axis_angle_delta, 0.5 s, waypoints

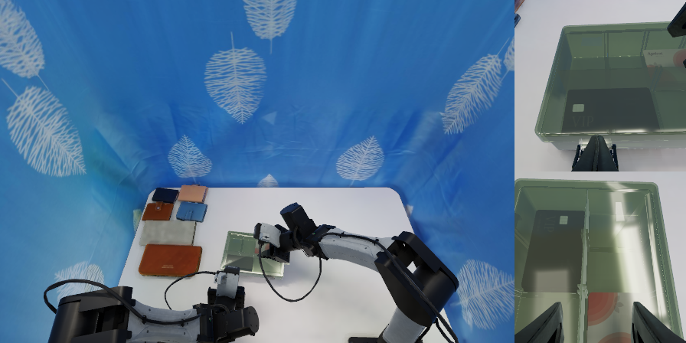R 268 28 61, 8 74 -67, 100 -9 2, 45. L 183 121 51, 89 -7 -44, -10 -99 -4, 0. Camera -66 20 864, 63 3 -78, 2 -100 -2

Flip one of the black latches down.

right position: -0.6 -0.9 -1.2; rotation: -0.82 0.54 -0.19 2.6; gripper: 4.4
left position: -1.6 -0.5 0.1; rotation: -0.50 0.84 -0.20 2.9
